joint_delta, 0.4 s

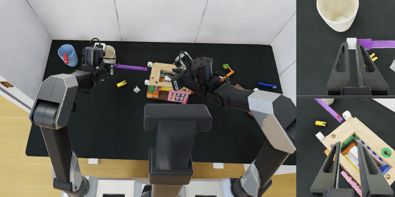R joints 39 101 -64 -12 -2 -4, 388 -40 239, 63 56 -54, 63 -77 -7, 27. L joints -12 109 -66 -10 6 -2, 480 240 148, 70 -8 -71, -12 -99 -1, 14. Camera -30 40 968, 39 1 -92, 1 -100 -1

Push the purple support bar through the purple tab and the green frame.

R501499498501500501501 L479503499493514489486
